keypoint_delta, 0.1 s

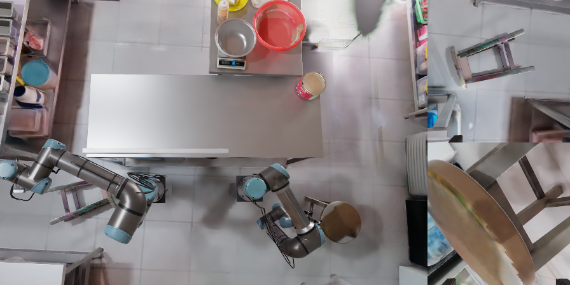R 826 2226 -202, 89 45 8, -41 70 59, 88. L -813 1519 68, -20 98 -1, -98 -20 -1, 88. Camera 2736, 4 99 15, 100 -4 0

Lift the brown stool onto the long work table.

R498555499496428487537477426 L500500500500500500500500500
